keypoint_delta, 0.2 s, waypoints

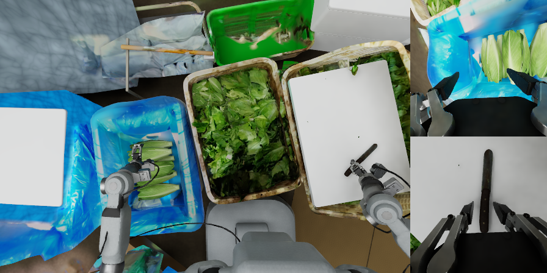R 572 1138 -91, 16 91 37, 76 13 -64, 47. L -344 1163 -52, -2 95 32, 5 32 -95, 99. Camera 1684, -6 100 2, 100 6 0

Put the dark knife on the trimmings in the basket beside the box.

R501506500504500497497499503 L500500500500502496500499504
